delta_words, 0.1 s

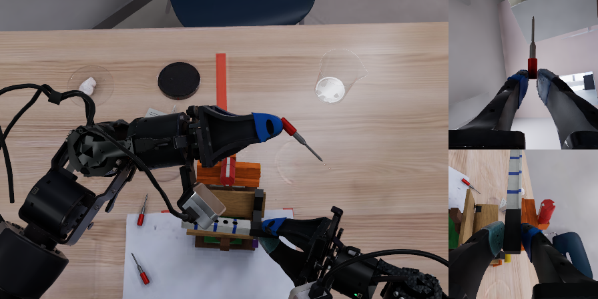R 55 629 105, -86 22 47, 12 -80 59, 15. L 55 440 183, 97 -24 5, 20 88 42, 8. Camera 814, 0 94 33, 100 0 0

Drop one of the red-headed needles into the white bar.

R right 0 tipaway 0 close 15 L right 1 down 6 near 4 tipaway 2 cw 2 tipleft 3 close 8
